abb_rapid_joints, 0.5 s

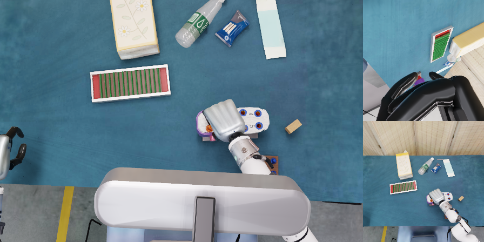R joints 11 -127 69 -116 -173 -51 15, 381 -79 121, -20 42 -89, 90 43 0, 23, tips -22 103 112, -42 122 137, -43 79 92, -54 79 74, -68 84 61. L joints -11 -69 8 -91 79 95 7, 320 420 187, 42 -61 -67, 88 9 47, 17, tips 28 98 114, 53 115 133, 49 78 87, 63 78 74, 72 83 55. Camera 209 1 1117, 19 1 -98, 3 -100 0
T_ROB_R: MoveAbsJ [11.5,-126.6,68.8,-115.9,-172.7,-50.5,15.3], vmax, fine, tool0;
T_ROB_R: g_MoveTo 22.9;
T_ROB_R: Set_thumb [-21.8,102.7,111.7];
T_ROB_R: Set_index [-41.6,121.7,137.2];
T_ROB_R: Set_middle [-42.7,79.3,92.4];
T_ROB_R: Set_ring [-54.3,78.9,74.2];
T_ROB_R: Set_little [-68.4,84.2,61.4];
T_ROB_L: MoveAbsJ [-11.2,-69.2,8.5,-90.5,78.8,95.0,7.4], vmax, fine, tool0;
T_ROB_L: g_MoveTo 16.6;
T_ROB_L: Set_thumb [28.4,97.7,114.0];
T_ROB_L: Set_index [52.9,114.7,133.1];
T_ROB_L: Set_middle [49.4,78.0,86.6];
T_ROB_L: Set_ring [63.3,78.2,73.9];
T_ROB_L: Set_little [72.2,83.5,54.6];

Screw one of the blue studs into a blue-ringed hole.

T_ROB_R: MoveAbsJ [4.4,-105.0,68.2,-123.7,-154.3,-38.1,14.8], vmax, fine, tool0;
T_ROB_R: g_MoveTo 29.5;
T_ROB_R: Set_thumb [-21.7,102.8,111.3];
T_ROB_R: Set_index [-41.6,121.4,137.1];
T_ROB_R: Set_ring [-54.2,78.9,74.1];
T_ROB_L: g_MoveTo 18.0;
T_ROB_L: Set_thumb [28.1,98.0,113.5];
T_ROB_L: Set_index [52.8,114.4,133.0];
T_ROB_L: Set_ring [63.2,78.2,73.8];
